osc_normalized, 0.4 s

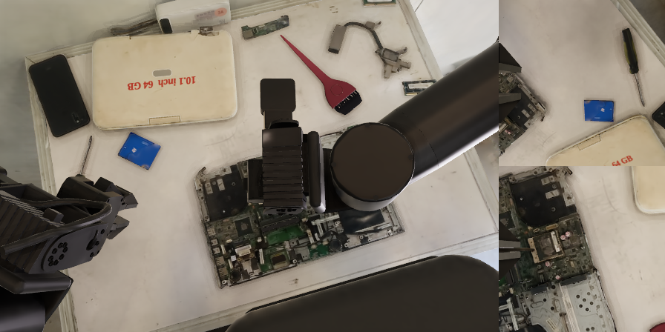R 292 -22 105, 8 -1 -100, -24 -97 -1, 4. L 301 194 188, 19 -19 -96, 73 -63 27, 22. Camera 167 47 755, 26 -7 -96, -25 -97 0

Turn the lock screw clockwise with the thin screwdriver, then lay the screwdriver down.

[0.002, 0.001, 0.000, 0.002, -0.007, -0.058, 1.00, 0.000, 0.000, 0.000, 0.000, 0.000, 0.000, 0.58]
